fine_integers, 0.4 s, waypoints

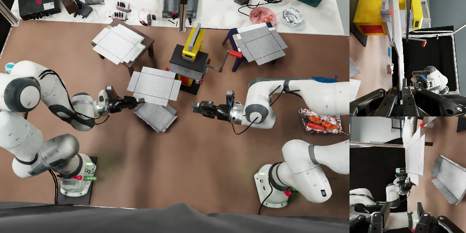R 271 -74 292, 21 94 -25, -5 -25 -97, 51. L 332 191 206, 24 -97 5, 0 5 100, 3. Camera -145 14 1286, 35 0 -94, 5 -100 2
27131,-7374,29174,-18171,1973,-1595,5138,33185,19120,20582,15122,1874,1851,306

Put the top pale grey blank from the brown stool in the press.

27120,-7696,28545,-18604,2105,-1550,5131,30839,6028,20384,15345,2329,2884,41
